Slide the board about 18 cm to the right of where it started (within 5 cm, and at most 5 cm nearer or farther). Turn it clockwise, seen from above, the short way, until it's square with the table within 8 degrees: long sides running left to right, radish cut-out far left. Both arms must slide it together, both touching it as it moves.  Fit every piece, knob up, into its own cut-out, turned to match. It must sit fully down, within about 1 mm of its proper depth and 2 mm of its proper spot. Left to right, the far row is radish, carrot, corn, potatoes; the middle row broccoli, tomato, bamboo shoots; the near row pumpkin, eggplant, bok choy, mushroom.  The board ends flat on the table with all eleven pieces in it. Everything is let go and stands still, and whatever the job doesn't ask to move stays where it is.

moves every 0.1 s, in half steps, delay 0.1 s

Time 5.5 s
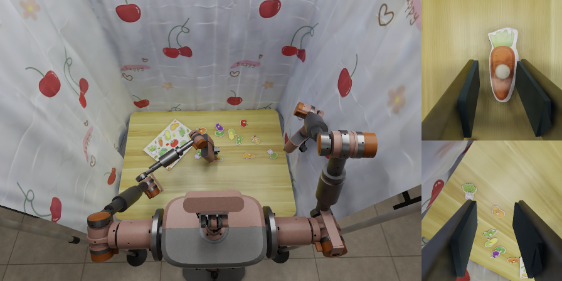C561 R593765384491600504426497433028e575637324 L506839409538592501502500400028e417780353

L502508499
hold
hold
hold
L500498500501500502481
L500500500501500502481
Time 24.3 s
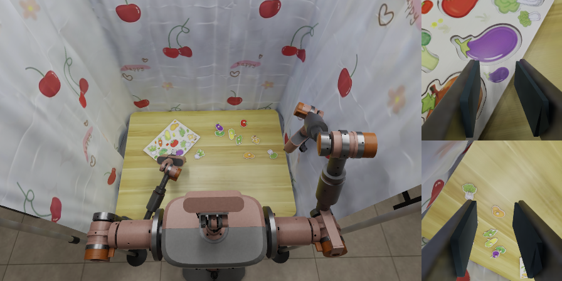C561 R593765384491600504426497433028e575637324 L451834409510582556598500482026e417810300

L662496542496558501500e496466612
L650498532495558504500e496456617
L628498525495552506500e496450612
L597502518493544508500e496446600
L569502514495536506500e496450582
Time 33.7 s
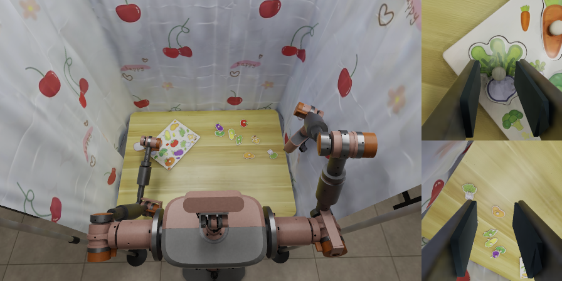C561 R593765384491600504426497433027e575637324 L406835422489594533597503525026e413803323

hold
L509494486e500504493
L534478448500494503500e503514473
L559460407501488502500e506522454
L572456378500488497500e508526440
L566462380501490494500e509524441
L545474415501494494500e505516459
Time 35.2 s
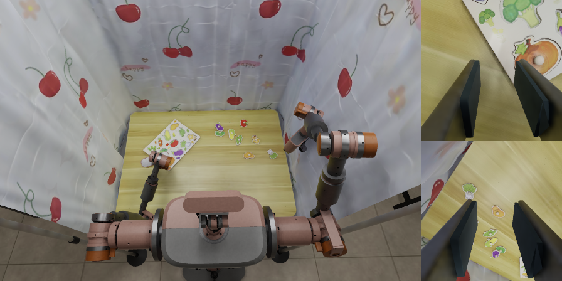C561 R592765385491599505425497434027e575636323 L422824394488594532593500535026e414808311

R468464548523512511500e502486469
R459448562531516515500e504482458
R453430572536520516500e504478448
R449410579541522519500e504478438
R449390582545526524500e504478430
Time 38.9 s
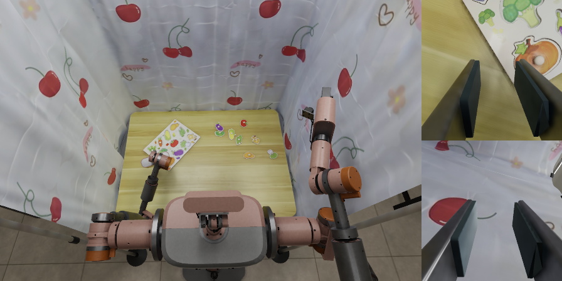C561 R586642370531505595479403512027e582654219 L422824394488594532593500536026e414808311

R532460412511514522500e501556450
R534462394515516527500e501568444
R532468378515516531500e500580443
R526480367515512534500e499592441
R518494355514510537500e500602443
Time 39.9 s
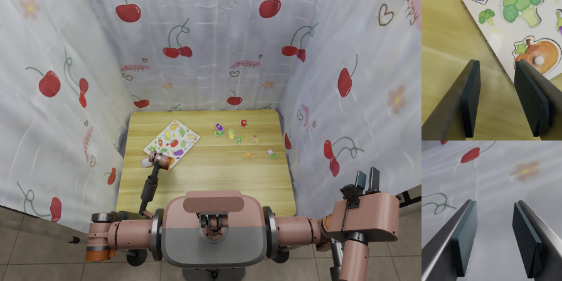C561 R595641303544511589539408492027e582701195 L422824394488594532593500536026e414808311

R456590349511484532500e498644491
R449604356508482528500e500642503
R443616365507480522500e499638513
R442626374507480517500e501636524
R443634388507478512500e499630533
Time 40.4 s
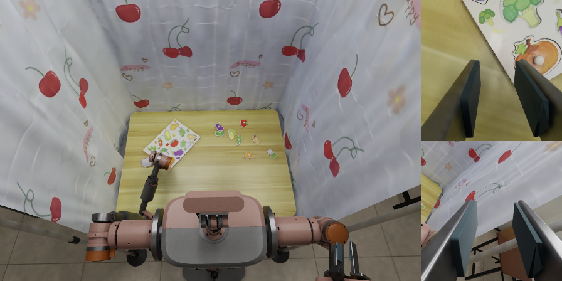C561 R582669266526515595563422495027e582736195 L422824394488594532593500536026e414808311

R445638401506478508500e498622541
R452640414505480506500e499610546
R457640428504482502500e499600550
R463634443503484498500e498590551
R470626455504486495500e498580551
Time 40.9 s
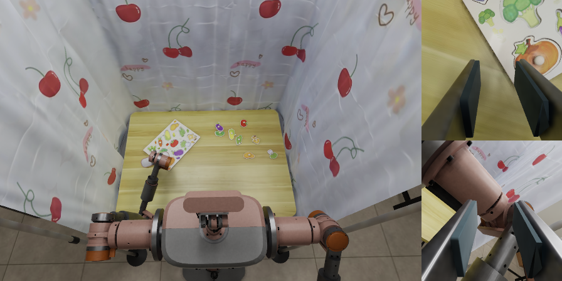C561 R569705243507514599567426505027e582765205 L422824394488594532593500536026e414808311

R476614468504488495500e498568548
R482598479504492495500e499556543
R487578485502494496500e499542536
R493558490e499530526
R496532495502498499500e499518516
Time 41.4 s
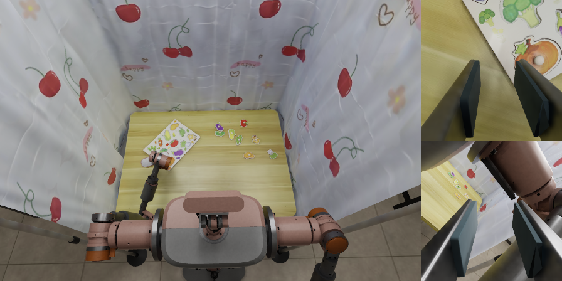C561 R563731236500512599564423510027e582780216 L422824394488594532593500536026e414808311

R499510498e500508507
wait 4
R499500498e500500500
R498498494504500499500e500500500
R499496488506500498500e502500499
R497494482509500498500e500496497
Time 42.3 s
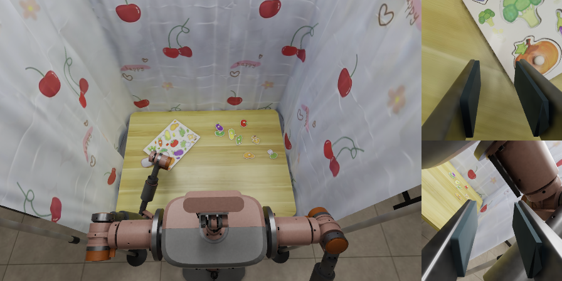C561 R563734235499510599563423508027e582782217 L422824394488594532593500536026e414808311

R497490475513500498500e499496496
R495488469515500497500e499494496
R494488465516500495500e500494493
R495488459521500495500e501494494
R493490453524500495500e500492493
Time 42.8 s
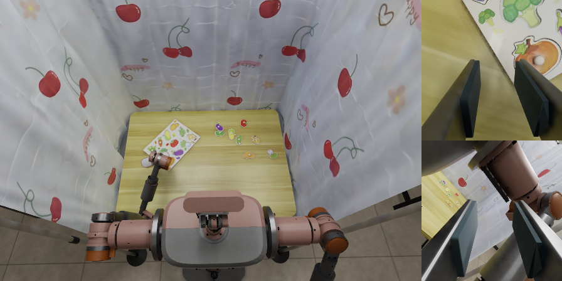C561 R562731227499497600561421498027e582781216 L422824394488594532593500536026e414808311

R491490447525502494500e500490493
R490490443528502494500e500488490
R491492440530500493500e500490490
R490496435531500492500e500488490
R489498431534502492500e500488490
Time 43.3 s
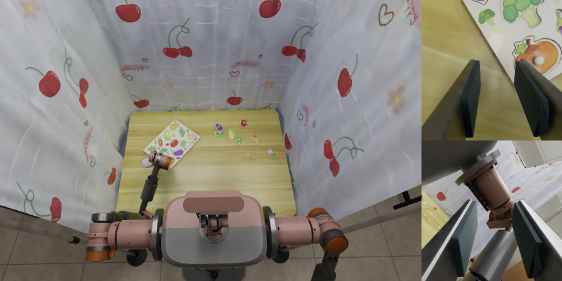C561 R559729213499472596556420477027e582779214 L422824394488594532593500536026e414808311

R488502429534502492500e500486490
R488508429537500493500e500486490
R487512428538500492500e500488490
R487516428540502490500e500486490
R487522428540502490500e502484489
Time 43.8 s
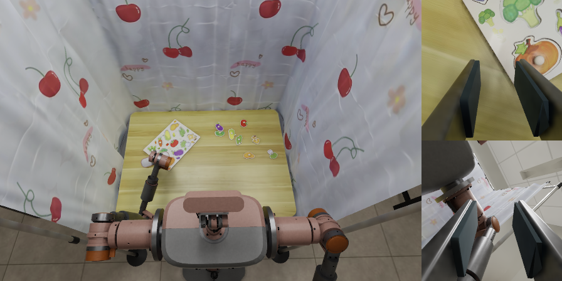C561 R556731194496442581550429452027e582775212 L422824394488594532593500536026e414808311

R487528428543502491500e501484487
R488532432545502490500e500486490
R487538435545502490500e500486490
R489544438545502490500e498480487
R490548443545502490500e501480487
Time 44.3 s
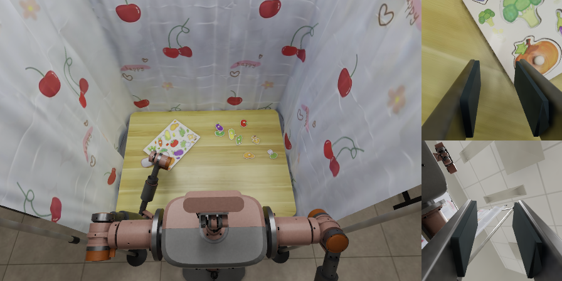C561 R553739176491416553544449426027e582771209 L422824394488594532593500536026e414808311

R489552448545502490500e499482488
R491556454547502490500e499482488
R495556459547502493500e502476486
R497560465547502490500e503482490
R498560474547502490500e500480490
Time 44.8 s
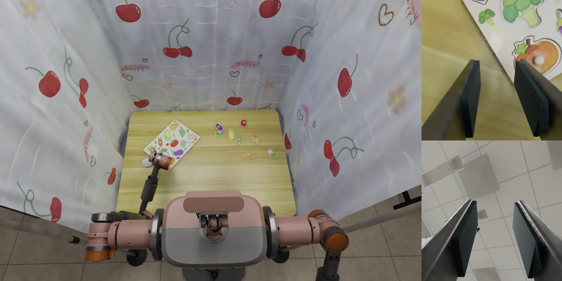C561 R550754164483403514538480410027e582767206 L422824394488594532593500536026e414808311

R497564482546502488500e497478490
R499562488545502490500e498482491
R501562494547502490500e500480490
R503558500546502491500e500480490
R503556508544500492500e500482490
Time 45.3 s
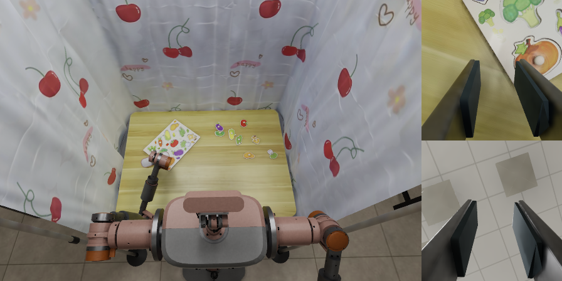C561 R551770160474407474537516408027e582762203 L422824394488594532593500536026e414808311

R505554514544500492500e500482490
R507550520544502492500e500480490
R508546524541500492500e500482490
R507542527540500493500e500482493
R508538531540500493500e500482493
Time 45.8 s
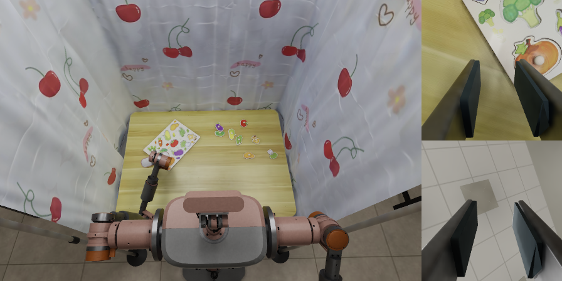C561 R552783165468426441539547421027e582758201 L422824394488594532593500536026e414808311

R509534533540500493500e500482493
R509530536538500494500e500484493
R509524536534500495500e501486494
R509520536534500495500e501486494
R509516536531498495500e501486494
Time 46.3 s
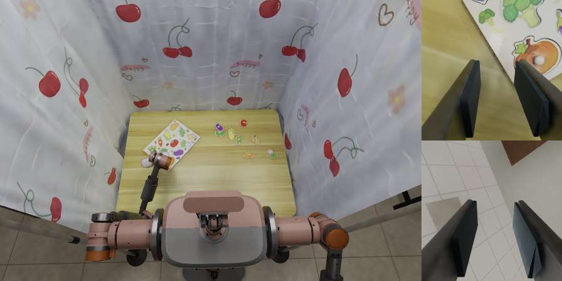C561 R554791174465452420542569441027e582754199 L422824394488594532593500536026e414808311

R509512536529498496500e499488496
R508510534528500497500e499488496
R505508531525500497500e499490496
R506506528522498496500e500492497
R506504525518498497500e500494497
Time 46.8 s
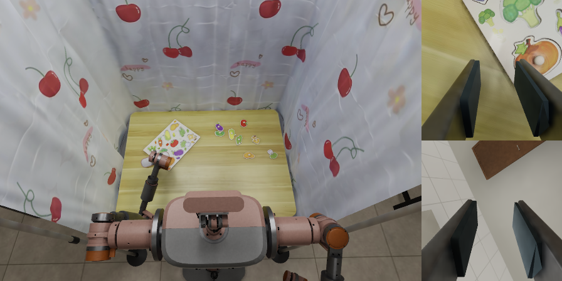C561 R557794183465475410545580460027e582750198 L422824394488594532593500536026e414808311

R507502522516500498500e500494497
R504502519513500498500e500494497
R503500515510500497500e499496498
R503500510507500500500e499496498
R502500506e500498500
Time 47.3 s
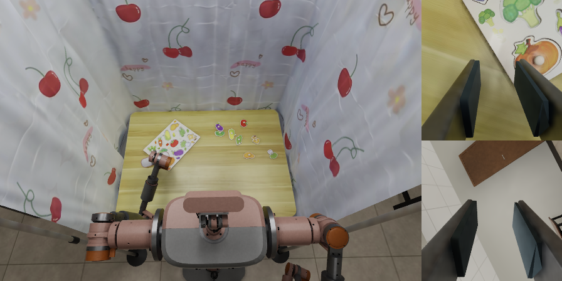C561 R558795187465487407547583470027e582749197 L422824394488594532593500536026e414808311

R500500503e500500500
hold
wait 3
R500508507504500499500e501504502
R498530528514500502500e500524510
R498558558524500505500e500552520
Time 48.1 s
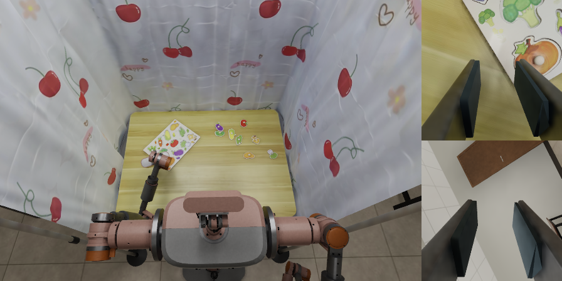C561 R558796189465489407547584473027e582751198 L422824394488594532593500536026e414808311

R496582590535500507500e500578534
R496598620546500508500e498596548
R496604650554500510500e498610566
R495602675562500509500e499618583
R494594698567500510500e499620600
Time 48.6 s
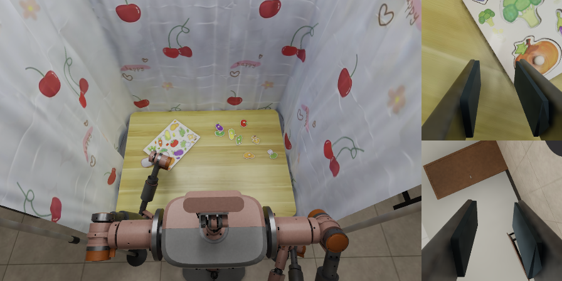C561 R557819219464522409540591507027e582773211 L422824394488594532593500536026e414808311

R494576715568498512500e498618616
R494554722567496510500e497608628
R494530722569494509500e497594638
R492508716569494509500e498580640
R493488701563494508500e499562637
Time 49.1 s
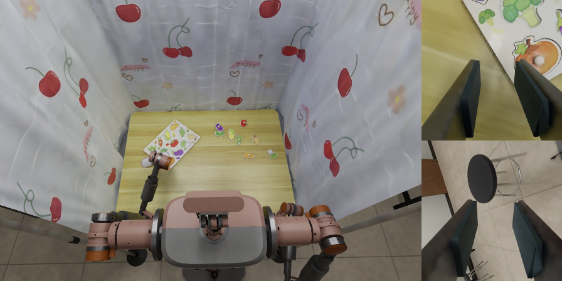C561 R555833274462567437530574560027e581799241 L422824394488594532593500536026e414808311

R495474680558492507500e497548631
R495466655551494505500e496532617
R495464625542496504500e498522598
R498468588531496502500e499512573
R499480553518498501500e500506544
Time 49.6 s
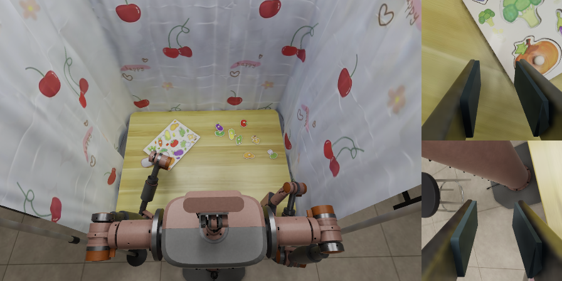C561 R554826314461587470523541588027e581810269 L422824394488594532593500536026e414808311

R498492521506498501500e499502518
R501498504
hold
hold
hold
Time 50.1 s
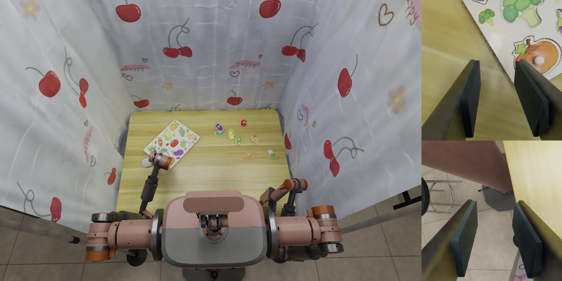C561 R554824318461588474522536591027e581810275 L422824394488594532593500536026e414808311

R498502507503502500500e500500500
R492508526503506500500e499500508
R481516551504510499500e497502522
R472522577506516498500e497502537
R463526599507520500500e497502547
R455528618509522498500e497502557
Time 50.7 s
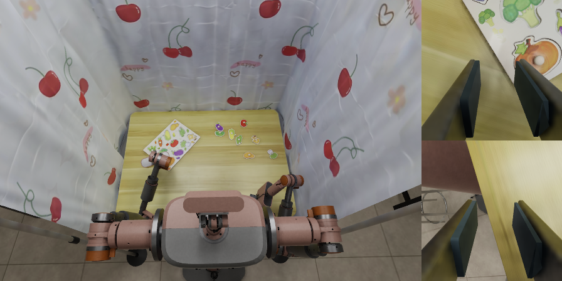C561 R549828331459589482531532589027e580811280 L422824394488594532593500536026e414808311

R448530635510526497500e496500565
R443530649513528498500e493496572
R437530658514530499500e494492576
R435526662516532498500e495490581
R434524667516532498500e494484586
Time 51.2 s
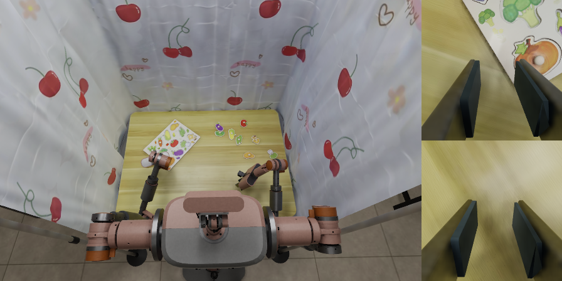C561 R535836369458591503555523580027e579810298 L422824394488594532593500536026e414808311

R437520671518532497500e493480589
R441516667519532499500e494476586
R446508663522532499500e494472584
R454504658523530501500e496468580
R460498651523528501500e495466578
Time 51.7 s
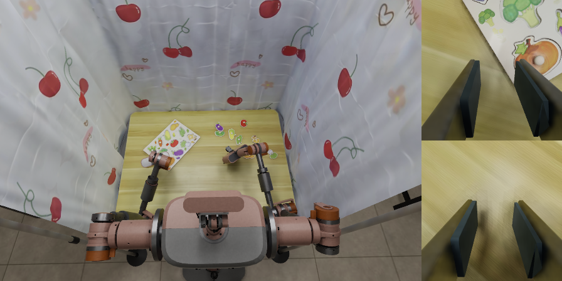C561 R519840413464588531578511561027e577804319 L422824394488594532593500536026e414808311

R468494640523526501500e496464572
R477488628522522503500e496464565
R485486615522520503500e495464558
R490484601520518503500e496466552
R493482585517514503500e498468544
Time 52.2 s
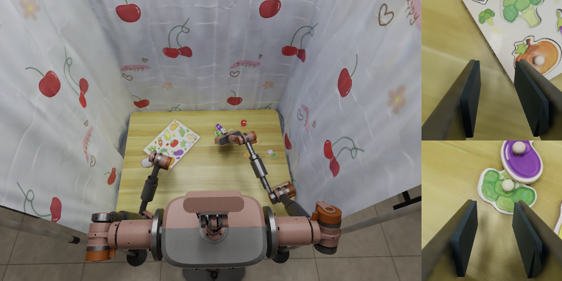C561 R513837447471578556590503543027e576795336 L422824394488594532593500536026e414808311

R498484568514510502500e498474534
R501486549510506500500e498480524
R500492527506504501500e498488514
R500496510e501496504
hold
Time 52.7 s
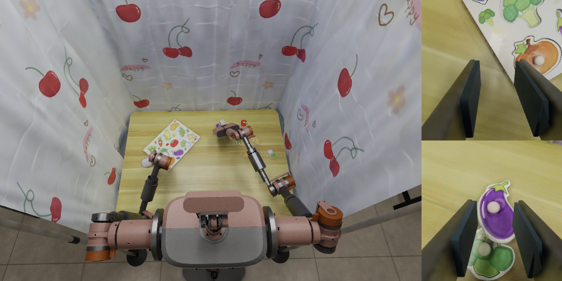C561 R512834460474572565593501536027e576790343 L422824394488594532593500536026e414808311

hold
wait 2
R496510508e496494505
R487528522e487482517
R484542529e482472526
R488536521e485476521
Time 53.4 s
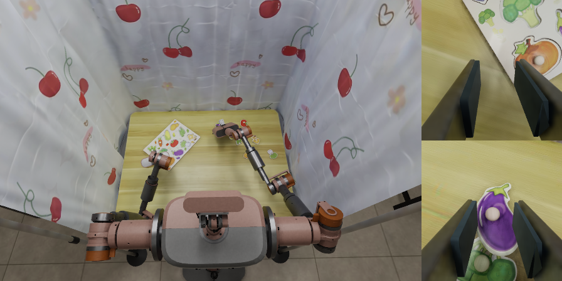C561 R511838464474571565593501536027e575788345 L422824394488594532593500536026e414808311

R494514509e493488510
hold
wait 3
R501500502e498498501
R501500504e497496502
R499500506502500499500e495494504
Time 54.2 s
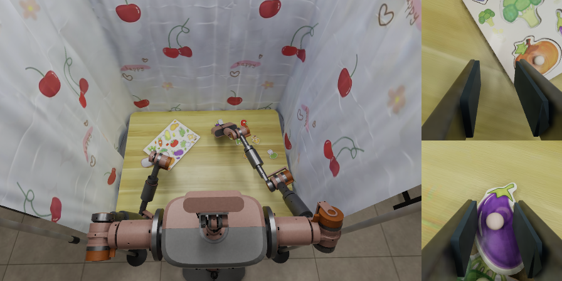C561 R509840466474571565593501536027e573785347 L422824394488594532593500536026e414808311

Re497496502
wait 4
Re498498501
R500500503e495496504
R498500504e495494504
Re497496502
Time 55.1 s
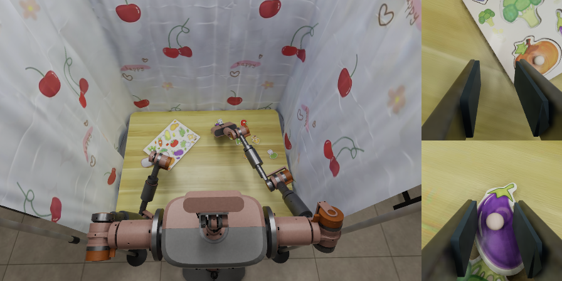C561 R509840466474571565593500536027e572784348 L422824394488594532593500536026e414808311

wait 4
Re497498502
R500500503e497496502
R500502503e495494504
Re497496502
hold
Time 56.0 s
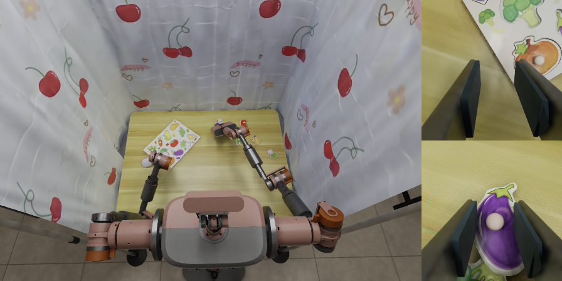C561 R509840467474571566593500536027e572784348 L422824394488594532593500536026e414808311

hold
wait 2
R500500500498500501483
R500500500498500501483
R500500500500500500494
hold
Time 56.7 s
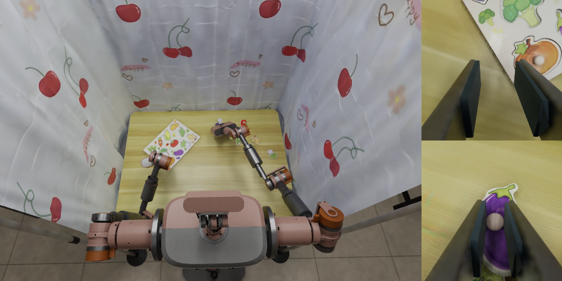C561 R509840467474571565593500536013e572783348 L422824394488594532593500536026e414808311

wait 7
R498470504e501496504
R498406504e504490512
R500358503e507486517
R503376500e506486515
R503442500e502494506
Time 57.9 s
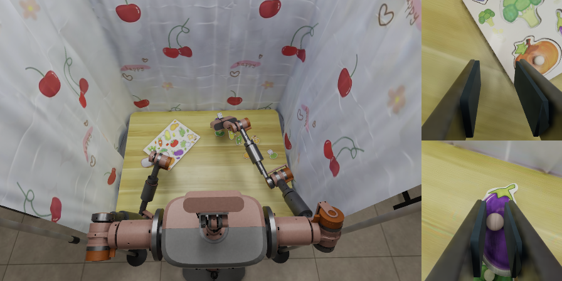C561 R508821467474572565593501537013e572782350 L422824394488594532593500536026e414808311

R500488500
hold
hold
hold
R489512481499494498500e500510490
R456542430499480496500e502538462
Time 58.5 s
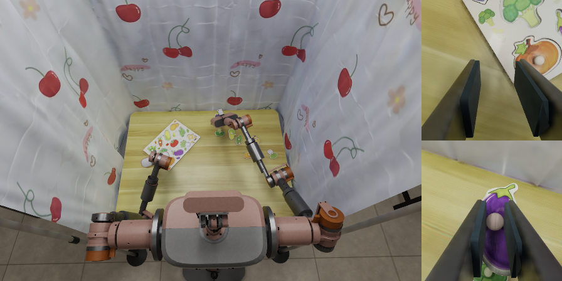C561 R509817467474571565593500537013e573783349 L422824394488594532593500536026e414808311

R417574363498460494500e504570425
R381592294498444497500e506590389
R364588243497436500500e508594362
R362564214498432504500e507582351
R377532221500438510500e508564355
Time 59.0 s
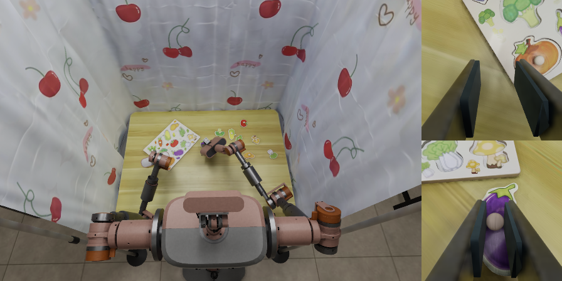C561 R483835420451573548567497574013e574799327 L422824394488594532593500536026e414808311

R405506262499452513500e507544378
R445498347499470508500e505524422
R479496438500488503500e502508469
R496498488
hold
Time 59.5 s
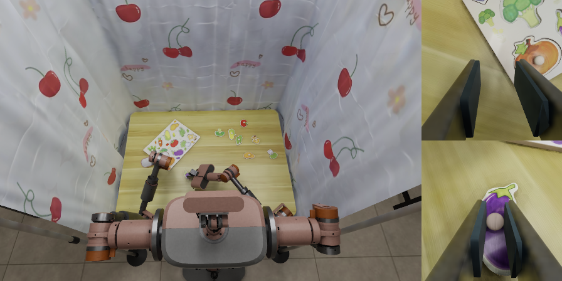C561 R465837378434569529541500591013e575808305 L422824394488594532593500536026e414808311

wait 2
R500508500e504502499
R500524500e508502501
R500528500e510502500
R502518499e506502501
R500504500
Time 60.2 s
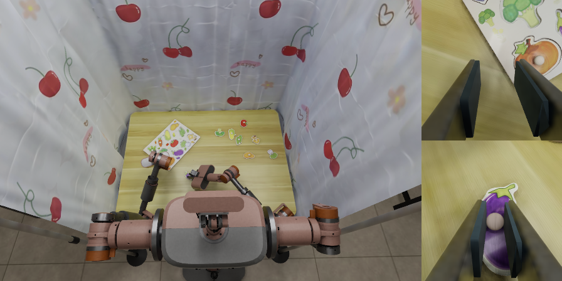C561 R465841379434569530542500591013e576809305 L422824394488594532593500536026e414808311

hold
hold
hold
R500500500500500500514
R500500500498500501514
hold
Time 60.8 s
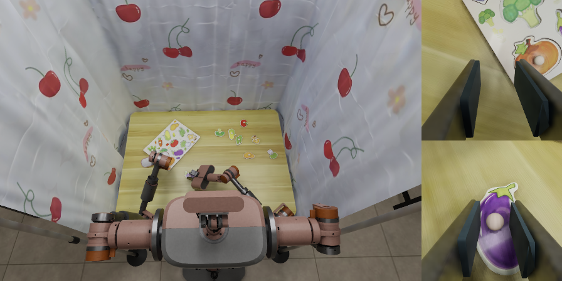C561 R465841379434569530542500591025e576809305 L422824394488594532593500536026e414808311

hold
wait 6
R500482500e497498502
R500448500e490496510
R501440502e489494513
R500466503e493496508
